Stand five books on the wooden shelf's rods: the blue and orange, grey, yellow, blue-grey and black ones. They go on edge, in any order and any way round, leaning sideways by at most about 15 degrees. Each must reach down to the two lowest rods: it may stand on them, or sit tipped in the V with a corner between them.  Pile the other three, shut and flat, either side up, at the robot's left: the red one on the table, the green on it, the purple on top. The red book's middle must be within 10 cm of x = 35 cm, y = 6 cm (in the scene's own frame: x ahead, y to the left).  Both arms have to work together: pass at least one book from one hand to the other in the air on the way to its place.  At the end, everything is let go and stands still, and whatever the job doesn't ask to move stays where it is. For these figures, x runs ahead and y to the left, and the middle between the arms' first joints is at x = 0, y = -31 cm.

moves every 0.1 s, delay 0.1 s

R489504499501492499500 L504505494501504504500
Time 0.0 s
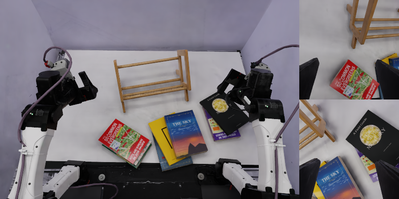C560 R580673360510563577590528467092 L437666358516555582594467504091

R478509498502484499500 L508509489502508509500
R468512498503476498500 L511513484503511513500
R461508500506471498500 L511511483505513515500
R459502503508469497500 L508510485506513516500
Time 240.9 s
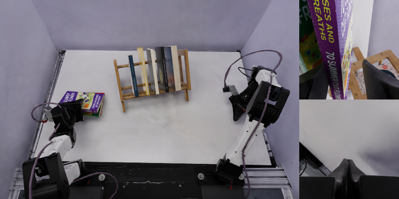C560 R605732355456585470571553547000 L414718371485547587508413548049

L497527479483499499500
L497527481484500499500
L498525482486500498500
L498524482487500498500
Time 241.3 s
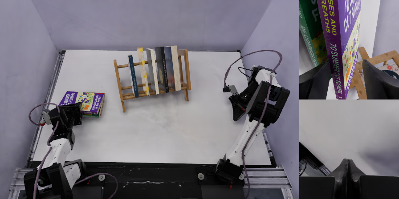C560 R605732355456585470571553547000 L413719367484551585508415552049

L499523482488500498500
L500525481488500498500
L500528481487500497500
L501531483486500497500
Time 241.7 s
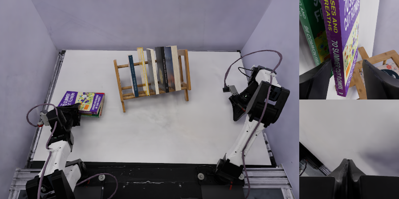C560 R605732355456585470571553547000 L412716366483549586509414551049

L502533484486500496500
L503533486486501496500
L503532487486501496500
L503531487487501496500
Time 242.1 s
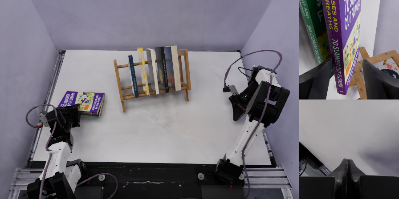C560 R605732355456585470571553547000 L412717365483550585509415552049

L502530488487500496500
L502527489488500497500
L503520491491500497500
L502512494495500499500
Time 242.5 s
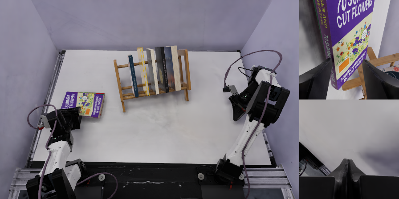C560 R605732355456585470571553547000 L412722363484557581507419559049

L501508495496500499500
L501506497
L500504498
hold
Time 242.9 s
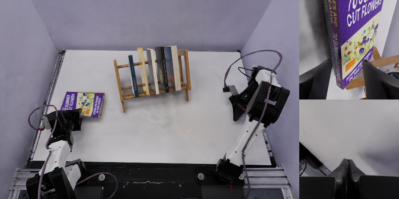C560 R605732355456585470571553547000 L413724362485560578507421561049

hold
hold
L499498501
hold
L499498501
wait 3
L499498501
L497488494
L495477488
L496460486
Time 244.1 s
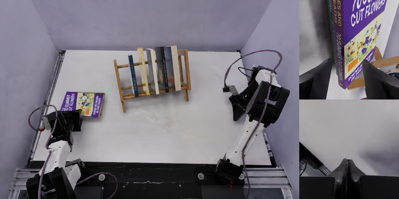C560 R605732355456585470571553547000 L412724360484561578506422562049

L499446489
L503442491498503499500
L505446488496503498500
L506469488494502497500
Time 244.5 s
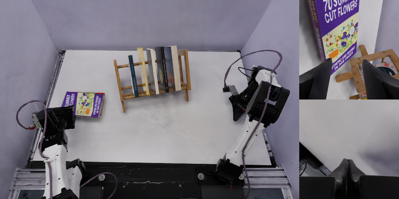C560 R605732355456585470571553547000 L410704358482556581508419558049

L507487490495502497500
L507502492495502497500
L506503496497502498500
L504498499
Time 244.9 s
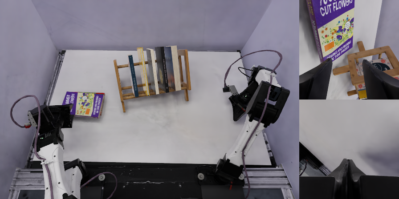C560 R605732355456585470571553547000 L410702356483561578506422562049

L503496500
L502495501
L502494502
L501494502
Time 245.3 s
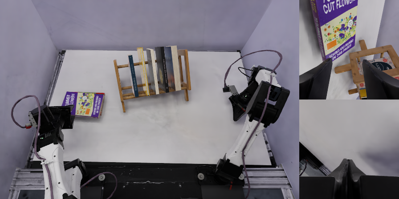C560 R605732355456585470571553547000 L411703355485561577506422563049

L500494502
L500497501
L500498501
hold
